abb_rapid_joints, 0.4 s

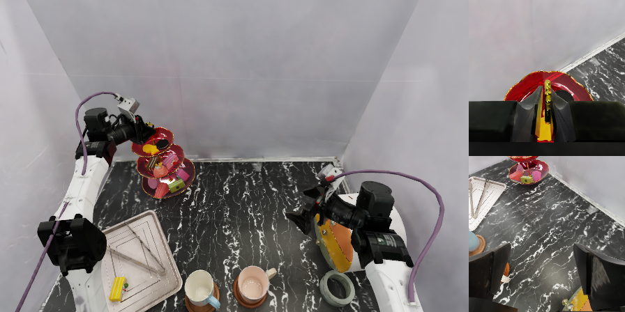R joints -6 62 62 -22 -53 -19, 316 -215 299, 65 72 -23, 74 -67 1, 93. L joints 7 126 131 -19 41 6, 613 266 322, 81 -56 -18, -57 -82 4, 5. Camera -52 -33 857, 70 0 -71, 0 -100 0
T_ROB_R: MoveAbsJ [-6.5,62.3,61.7,-21.8,-53.0,-18.6], vmax, fine, tool0;
T_ROB_R: g_MoveTo 93.2;
T_ROB_L: MoveAbsJ [7.2,126.2,131.3,-19.1,40.9,6.5], vmax, fine, tool0;
T_ROB_L: g_MoveTo 5.3;

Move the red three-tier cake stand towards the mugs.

T_ROB_R: MoveAbsJ [-6.4,62.4,61.2,-22.0,-52.6,-18.1], vmax, fine, tool0;
T_ROB_R: g_MoveTo 93.7;
T_ROB_L: MoveAbsJ [7.3,124.8,131.2,-18.4,41.5,7.0], vmax, fine, tool0;
T_ROB_L: g_MoveTo 0.0;
